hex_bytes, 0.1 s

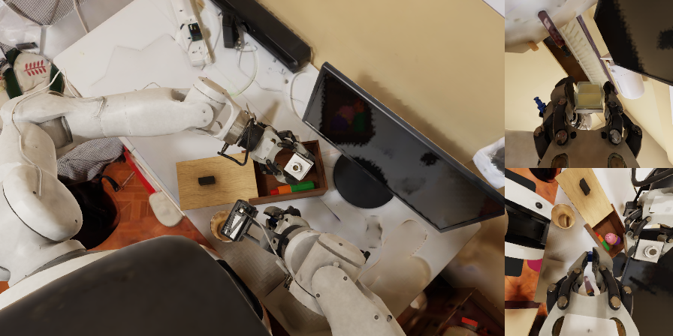R 40 798 119, -30 84 45, 47 -28 83, 7. L 107 807 228, 85 27 -46, 53 -49 70, 48. Camera 1041, 0 96 27, 100 0 0

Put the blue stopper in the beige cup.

8297D48448278067FEFFF7F780180C7FC7FF809F65
